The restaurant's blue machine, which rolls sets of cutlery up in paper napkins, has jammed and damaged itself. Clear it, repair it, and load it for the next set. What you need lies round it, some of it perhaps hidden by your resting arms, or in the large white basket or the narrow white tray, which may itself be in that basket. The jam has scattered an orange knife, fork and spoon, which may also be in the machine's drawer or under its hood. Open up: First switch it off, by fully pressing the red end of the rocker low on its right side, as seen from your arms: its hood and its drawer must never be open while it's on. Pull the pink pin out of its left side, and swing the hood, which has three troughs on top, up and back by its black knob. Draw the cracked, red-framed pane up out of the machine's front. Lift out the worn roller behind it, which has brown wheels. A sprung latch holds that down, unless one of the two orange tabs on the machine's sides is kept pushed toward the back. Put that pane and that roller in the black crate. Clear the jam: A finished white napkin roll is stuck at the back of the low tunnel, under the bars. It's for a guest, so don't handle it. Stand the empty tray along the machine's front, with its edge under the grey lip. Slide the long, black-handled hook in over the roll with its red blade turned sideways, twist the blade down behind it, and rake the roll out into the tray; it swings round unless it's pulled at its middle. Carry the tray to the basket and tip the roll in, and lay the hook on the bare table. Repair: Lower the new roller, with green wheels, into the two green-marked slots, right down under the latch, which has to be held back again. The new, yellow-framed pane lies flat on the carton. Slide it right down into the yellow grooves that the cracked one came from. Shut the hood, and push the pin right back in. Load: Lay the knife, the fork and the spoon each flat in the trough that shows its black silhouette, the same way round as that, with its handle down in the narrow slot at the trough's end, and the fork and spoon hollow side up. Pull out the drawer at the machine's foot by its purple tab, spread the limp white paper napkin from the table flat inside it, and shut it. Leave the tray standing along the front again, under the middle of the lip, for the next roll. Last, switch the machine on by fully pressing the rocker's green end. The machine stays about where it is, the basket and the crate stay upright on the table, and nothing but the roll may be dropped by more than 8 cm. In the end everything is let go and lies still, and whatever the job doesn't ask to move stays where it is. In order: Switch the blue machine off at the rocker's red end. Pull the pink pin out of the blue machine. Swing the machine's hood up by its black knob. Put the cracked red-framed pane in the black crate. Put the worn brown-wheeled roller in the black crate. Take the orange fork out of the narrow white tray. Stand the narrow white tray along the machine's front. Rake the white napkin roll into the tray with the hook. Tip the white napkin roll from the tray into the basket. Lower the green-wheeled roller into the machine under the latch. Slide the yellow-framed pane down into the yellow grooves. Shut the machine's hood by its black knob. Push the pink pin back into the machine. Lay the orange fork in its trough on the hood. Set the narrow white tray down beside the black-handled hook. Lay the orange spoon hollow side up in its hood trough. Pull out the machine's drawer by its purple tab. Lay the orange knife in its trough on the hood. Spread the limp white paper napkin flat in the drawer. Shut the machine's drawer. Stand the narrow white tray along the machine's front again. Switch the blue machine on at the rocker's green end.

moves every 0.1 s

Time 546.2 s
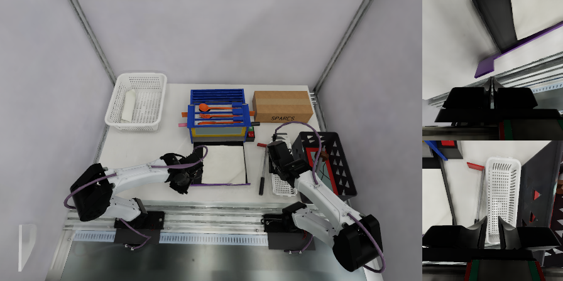C558 R569717354515576563599484495025 L468729327506599515589501454000

R490483519510501505500
R491484517509501505500
R493486515508501504500
R495488511506501503500
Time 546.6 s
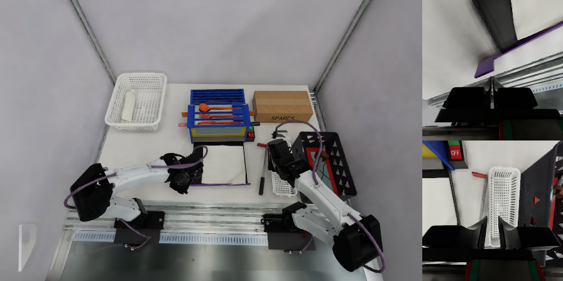C558 R567714357513573568599487494025 L468729327506599515589501454000

R497492507504501502500
R499497502
hold
hold
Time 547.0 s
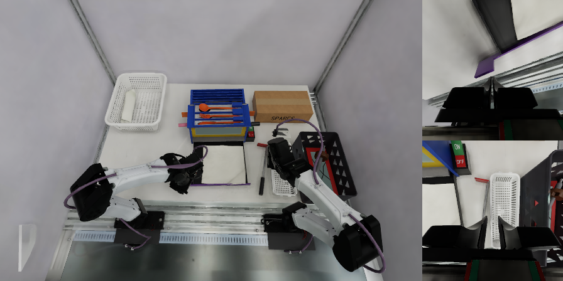C558 R566712359512571570599490493025 L468729327506599515589501454000

R501501498
R501501498
R501501498
R501502498
R502502499
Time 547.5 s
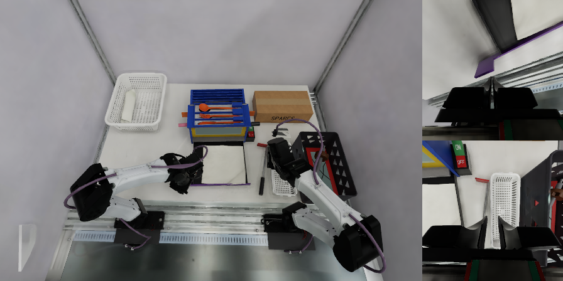C558 R566712359512571570599490494025 L468729327506599515589501454000

R502502499
R502502499
R502502499
R501502499
R501502499
R491504497499499500500
R480507495498499501500
R466511493498498502500
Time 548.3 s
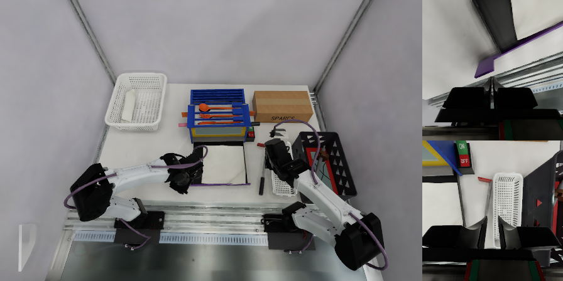C558 R564713358511570570599490495025 L468729327506599515589501454000

R460513493497499503500
R467509495499501503500
R466505498500502504500
R464504498501503505500
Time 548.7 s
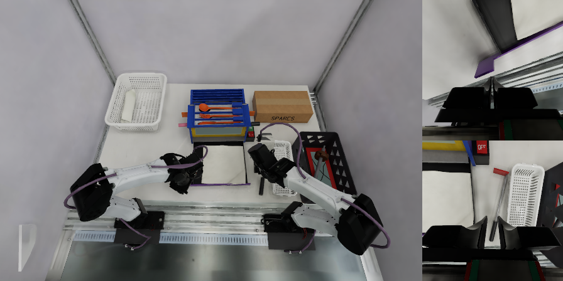C558 R552717355507573568600490500025 L468729327506599515589501454000

R466503499501502505500
R463505498500502505500
R462505499501502505500
R463503500501501505500
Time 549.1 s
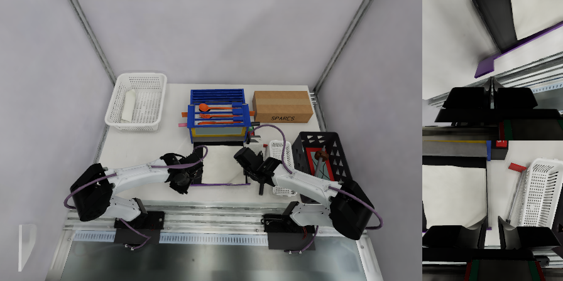C558 R541720353504575566600492502025 L468729327506599515589501454000

R461505499501501505500
R460506500501501506500
R464505501502501505500
R470512501502501505500
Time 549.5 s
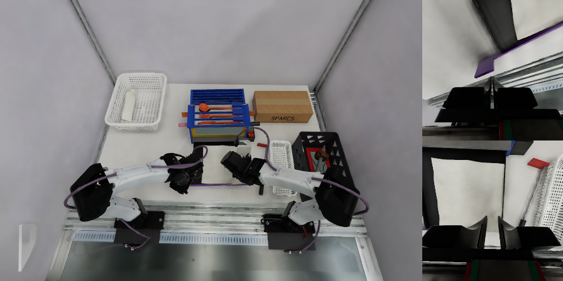C558 R529723351500576565600496505025 L468729327506599515589501454000

R477516501502502504500
R483520502502502503500
R489522502501502502500
R495518503501502502500
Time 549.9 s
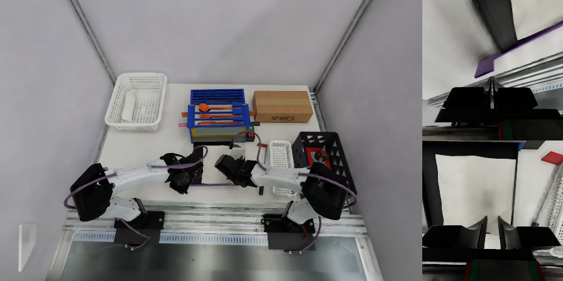C558 R523728352498575566600498504025 L468729327506599515589501454000

R500516501
R503517499
R505517498
R506515498
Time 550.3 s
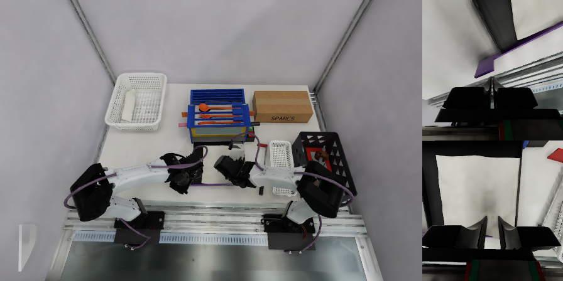C558 R522731352497575566600500504025 L468729327506599515589501454000

R506512498
R504509500
R503509502
R502509503
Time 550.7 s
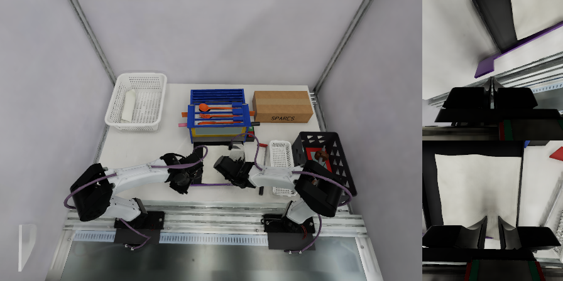C558 R522732353497575566600500504025 L468729327506599515589501454000

R500507505
R497504507
R494502509
R493502510
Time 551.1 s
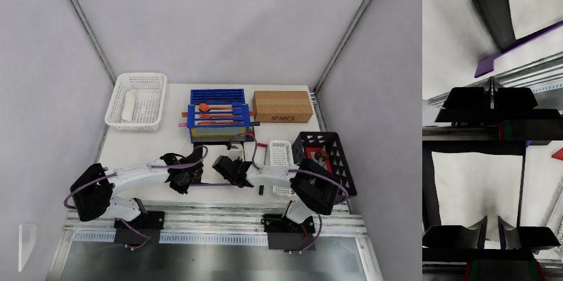C558 R521733354498575566600499503025 L468729327506599515589501454000

R493502510
R494501510
R494501510
R494501511
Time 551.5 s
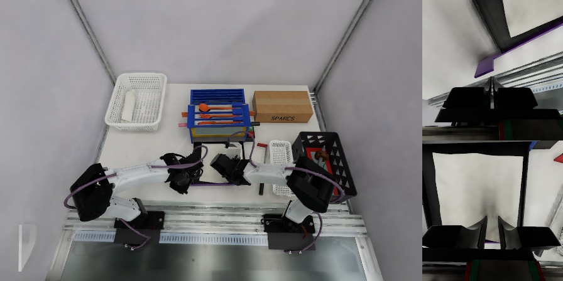C558 R519733356499575566600499502025 L468729327506599515589501454000

R494501511
R495501508
R497501506
R499502504
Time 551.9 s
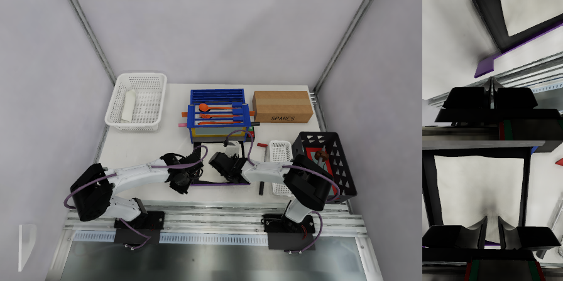C558 R517733357499575566600500502025 L468729327506599515589501454000

R499502503
R499502503
R499502503
R499501503
R500502502
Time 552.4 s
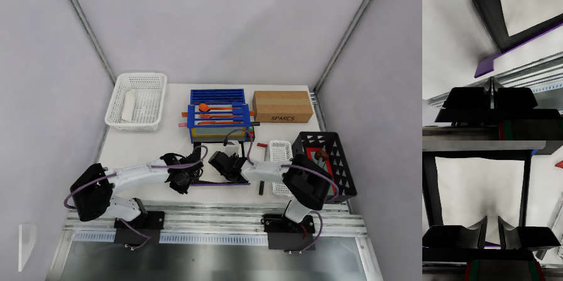C558 R517733358499575567600499503025 L468729327506599515589501454000

hold
R500502499
R500501498
R500501498
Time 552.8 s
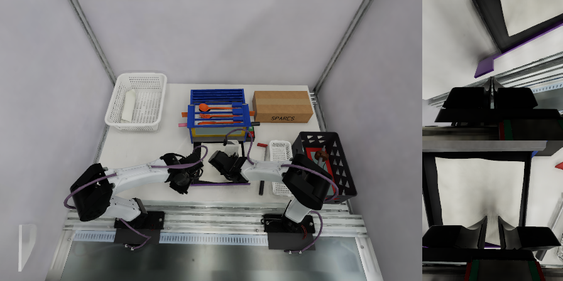C558 R517733358499575567600499503025 L468729327506599515589501454000

R500501498
R500501498
R500501498
R500501498
R500501498
R500501498
R500501498
R500501498
R500501498
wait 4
R500501500500499500500
R499501500500498500500
R497501502500497500500
R496500503500495500500
R494500505500494500500
R493500506500494500500
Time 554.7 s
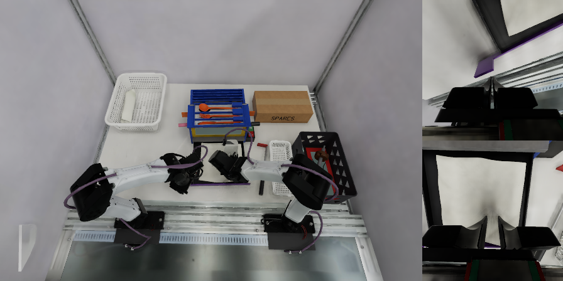C558 R517733358498575566600498505025 L468729327506599515589501454000

R492500507501494501500
R490500507501494501500
R490497508501495502500
R490494508501497502500
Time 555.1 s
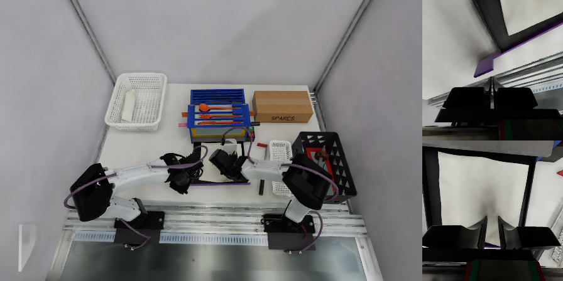C558 R517733359496575566599496510025 L468729327506599515589501454000

R489490508501498503500
R490488509502499502500
R494484509503500501500
R498481508503500500500
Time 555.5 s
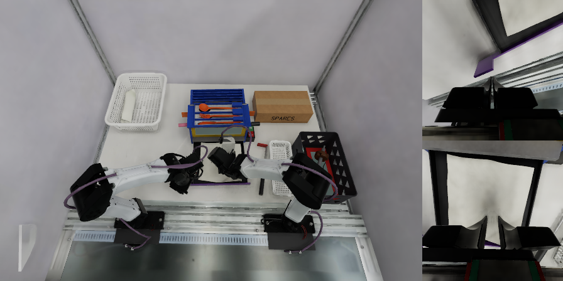C558 R513731359492577564599500512025 L468729327506599515589501454000

R503476507503500499500
R506470506503500499500
R516461506504501500500
R524454506506503500500
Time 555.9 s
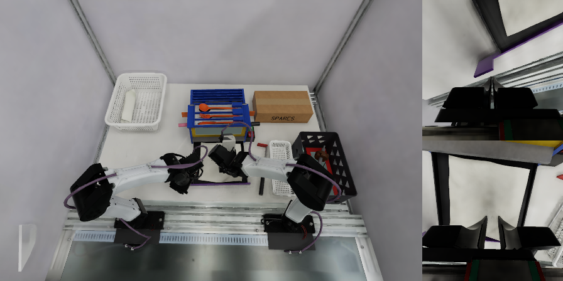C558 R514728359493578562599498513025 L468729327506599515589501454000

R537460506506504499500
R545471504506505498500
R552483502505505495500
R544495499503504494500
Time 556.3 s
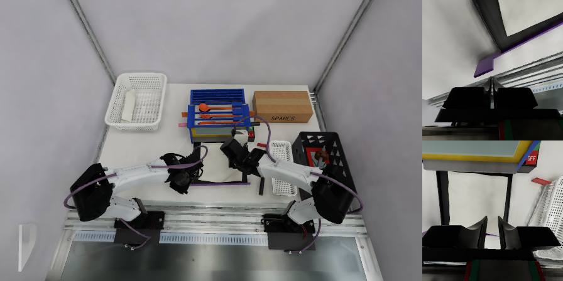C558 R526717360494575566600501508025 L468729327506599515589501454000

R544497498503504493500
R545496499503504494500
R553494498504505494500
R543493499504504495500
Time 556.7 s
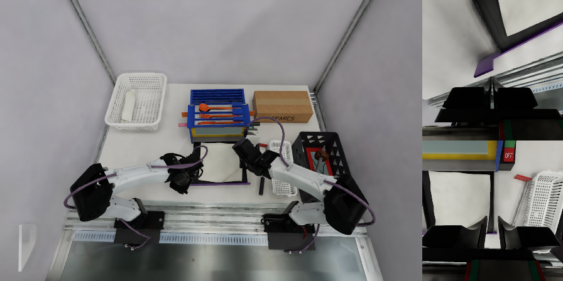C558 R537717360500575566600497504025 L468729327506599515589501454000

R541493499504503495500
R542496499503503494500
R549498497502504493500
R541497497502503494500
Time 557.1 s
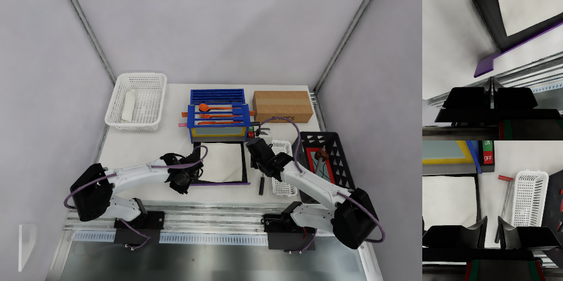C558 R550714359505573568600495498025 L468729327506599515589501454000

R535496498502502494500
R530499498502501495500
R530501497501501495500
R526500497502501495500
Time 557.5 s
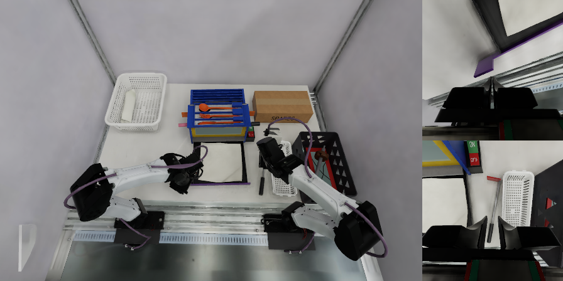C558 R558713359508573568600494495025 L468729327506599515589501454000

R521499498502500495500
R518500499502500496500
R517501499501501496500
R517501499501501496500
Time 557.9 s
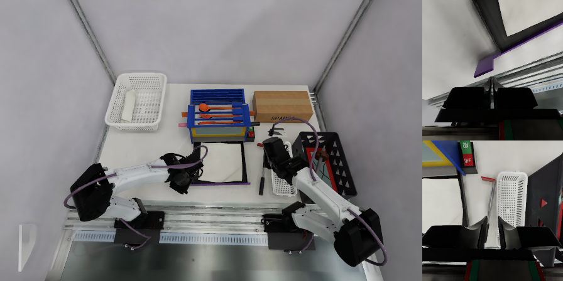C558 R562713359509572568600492495025 L468729327506599515589501454000

R516501499501501496500
R516501499502501496500
R513501498502501497500
R510501499502501497500
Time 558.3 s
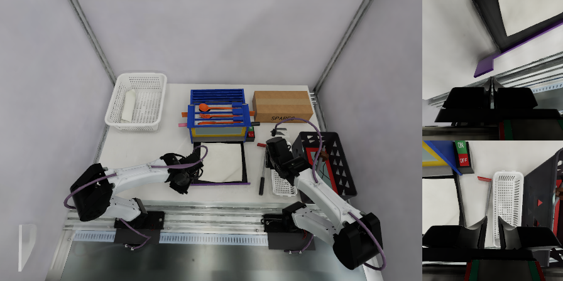C558 R564712359510572568599491494025 L468729327506599515589501454000

R507501500502501497500
R507502500501501497500
R507502500501501497500
R507501500501501497500
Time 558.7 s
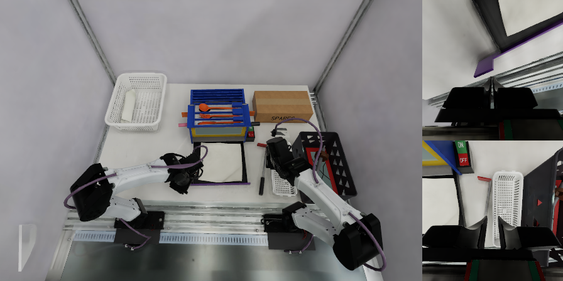C558 R565713358510572568599491495025 L468729327506599515589501454000

R506501500502501497500
R505499501502501498500
R504498502502502499500
R503496504502502499500
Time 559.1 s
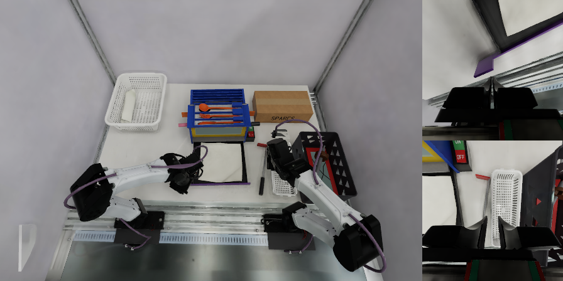C558 R566713358511572568599489495025 L468729327506599515589501454000

R502497503
R501497503
R500498503
R499498502
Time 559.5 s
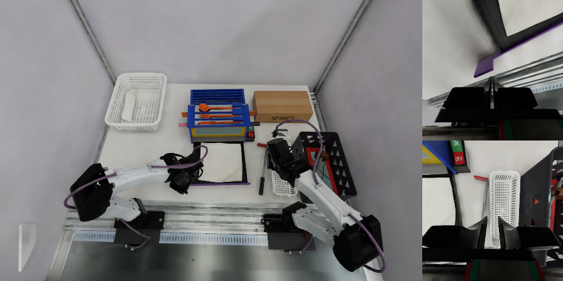C558 R566713358513572569599489494025 L468729327506599515589501454000

R499499502
R499499501
hold
L500500505
L500500510
L500500517
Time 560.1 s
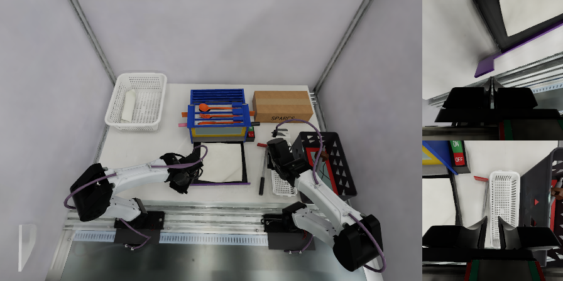C558 R566713358513571569599489494025 L467730328506599515589501454000

L501500523
L503499531502502497500
L505498536505504495500
L505498542512507491500
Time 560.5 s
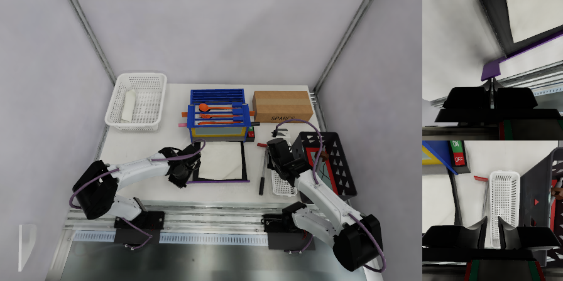C558 R566713358513571569599489494025 L466730335507599516589501455000

L506497548518510488500
L506497551522511486500
L505497552525512484500
L506496554526512484500
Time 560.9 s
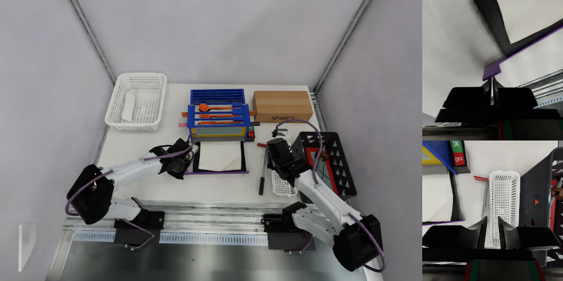C558 R566713358513571569599489494025 L465730347520593531586499449000

L507496556527513484500
L508495559527513483500
L508493560527513482500
L510491547522511485500
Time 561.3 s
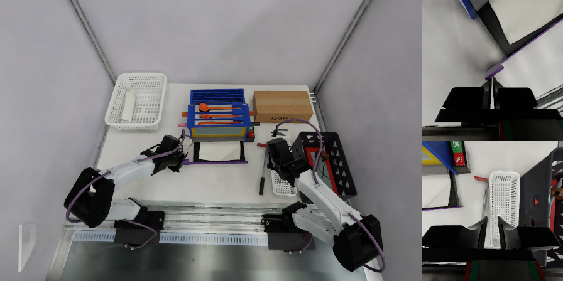C558 R566713358513571569599489494025 L464731361534582547582498443000

R499504500 L512490548522512485500
R499509499 L512491549522512485500
R499510499 L510492541519510487500
R499518497500499500500 L509490541518510488500
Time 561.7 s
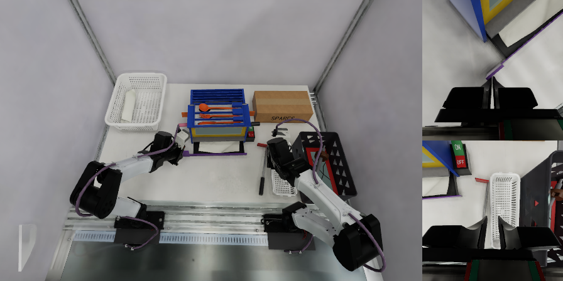C558 R566712359512570570599489493025 L464732372545571555579497438000

R500526494 L511488539517510489500
R501527493 L510489534515508490500
R501527493 L509488532512507492500
R499525496 L509484531511506494500
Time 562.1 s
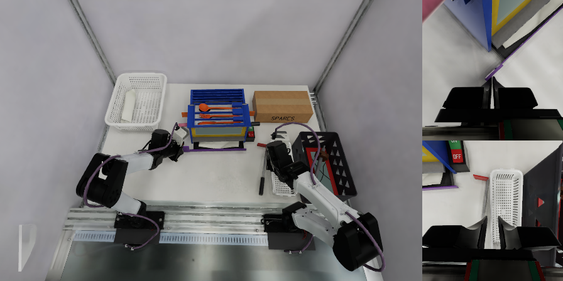C558 R566717359512570570599489493025 L464733378551564557576497435000

R499524496 L508484527510505495500
R500524495 L508483529509504496500
R499520497 L508484527509503496500
R499519497 L507484528508503496500
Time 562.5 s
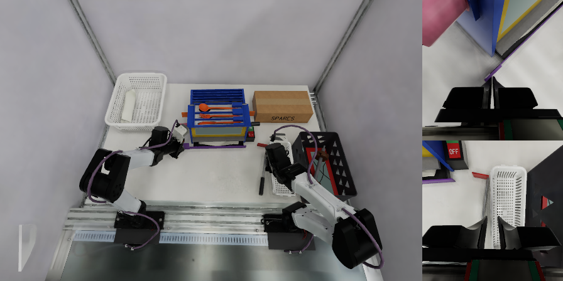C558 R566722359512570570599489493025 L465732382553563557575497434000

R500518496 L506485524508503496500
R500517495 L505485523507503496500
R500518495 L505486523507503497500
R501519494 L505486525507502497500
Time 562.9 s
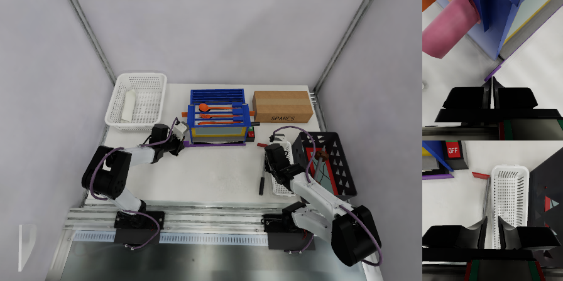C558 R566724360512570570599490493025 L465732385553562557575497434000

R501520494 L505487523507502497500
R501517494 L504488519507502497500
R501513494 L504488516506503497500
R501512493 L504488515506503497500
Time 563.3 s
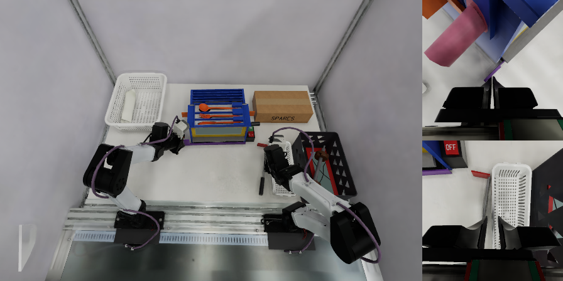C558 R566725360512570570599490493025 L465732387553562557575497434000

R501511493 L504488515506503497500
R502512492 L504488514506502497500
R502512492 L504489514506502497500
R502510492 L504489512506502498500
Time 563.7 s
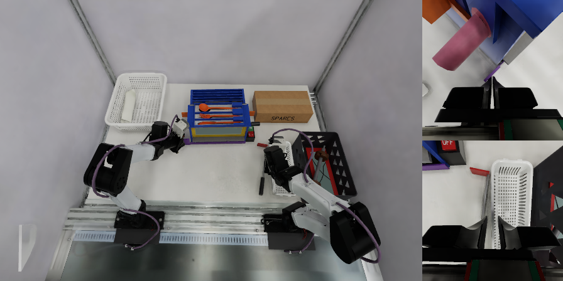C558 R566727359512570570599489493025 L465731388554561557574497433000

R500505496 L504491510506502498500
L503493507504501499500
L502493506504500499500
L501494506504500499500
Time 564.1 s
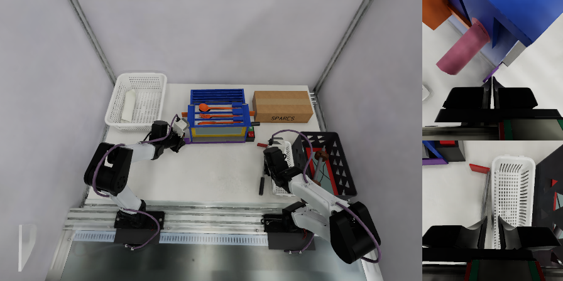C558 R566728358512571569599489494025 L466730389556560557573497432000

L501494506503499500500
L500494506503499500500
L500494506503499500500
L500495506503499500500
L500495506503499500500
L500495506503499500500
L500495506503499500500
L500495506503499500500
R500500500500500500475 L500492498503499500500
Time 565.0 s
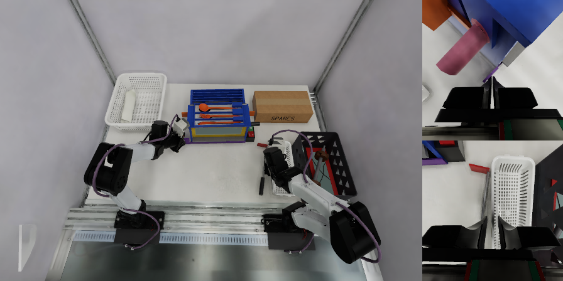C558 R566728358512571569599489494021 L466730389557559557573497431000

R500500500500500500475 L501488491503499500500
R500494500500500500485 L500482479503499500514
R500489500500499500494 L498477467502499500506
R500484500500499500494 L486475463497496503511
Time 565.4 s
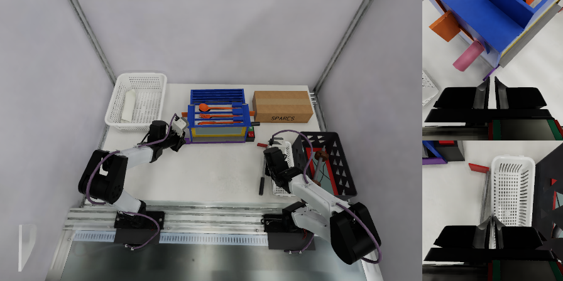C558 R566728357512571569599489494007 L467720388557552564573503432008

R500480501500499500494 L474482463489494506500
R499479503 L469504456478494508506
R498476505 L464516455471494510514
R498476504 L460518455468493512514
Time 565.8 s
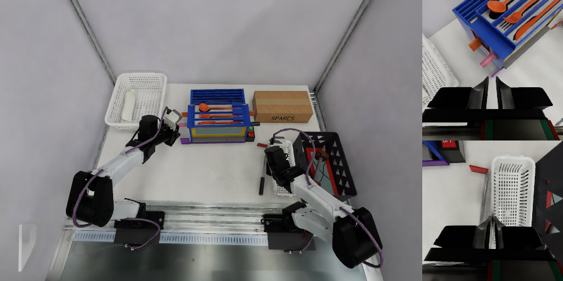C558 R567725357513571569599489494007 L460705388551550570578507438020

R498475504 L460516454468493512510
R496473501 L460512452468493512514
R494472498500498500494 L460512449467494511513
R492472496 L461513448467494510509
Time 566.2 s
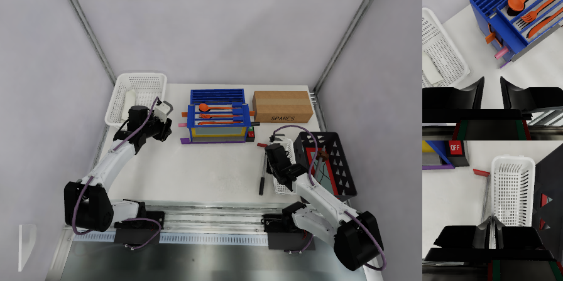C558 R565719357511572569599489495007 L449696387541560569583507444038

R484478487499495500494 L461511447467494510514
R478484478498493499494 L462511446466494510513
R474489472497491499494 L465510446466494509510
R472490471497489499494 L476520449469496506500
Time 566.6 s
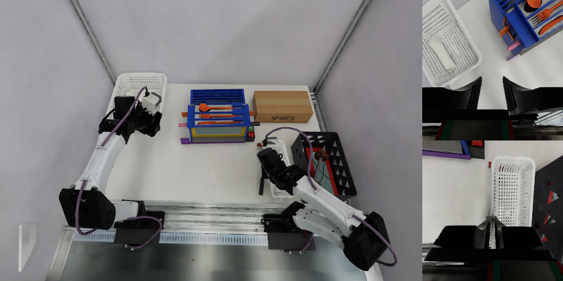C558 R557717350503573568599488508007 L438686385531568567587509451051

R472490472497488499494 L488533450470499504500
R474489477498489499494 L497540451472501502500
R474489481498486499494 L500537456475501501500
R474490485498483499494 L500533460478501501500
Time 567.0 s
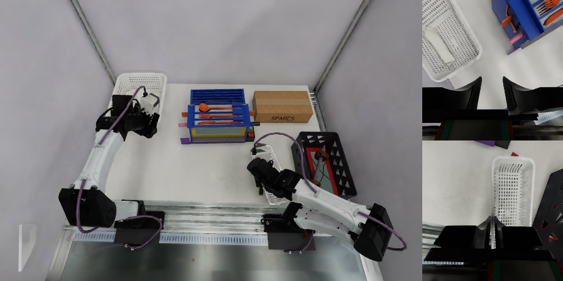C558 R548717341492575566596488524007 L436688382528573562587507451051

R473491489498479498494 L500531463479501500500
R470492490498475498494 L500529465481501500500
R468492493498471499494 L501527468482501500500
R465491495498469501494 L501523471485500500500
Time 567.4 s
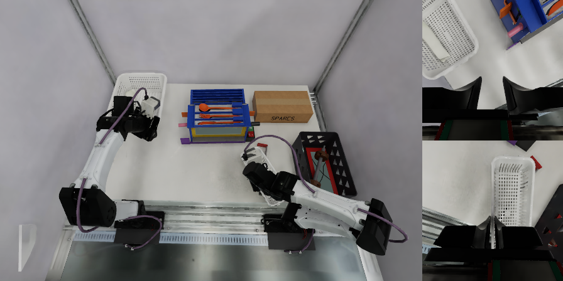C558 R542718338482577561589486544007 L436691378528578556587504451051

R463490498498468502494 L501518476487500500500
R462491498498466502494 L501512481491500500500
R461490501499465502494 L501507487494500500500
R459488504500465504494 L501504492496500499500
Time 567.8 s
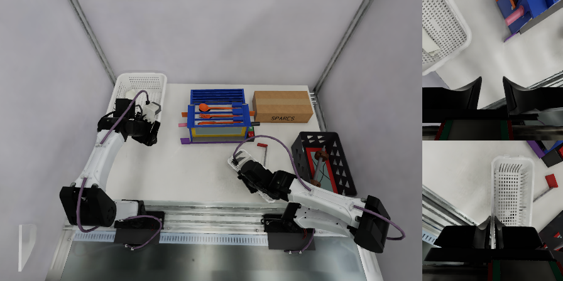C558 R535719336468580550573487567007 L436695373528583549587500450051

R458486510501465505494 L501501496
R458485513501465506494
R457485518502465507494 L501498501
R456484521503464509494 L501498502
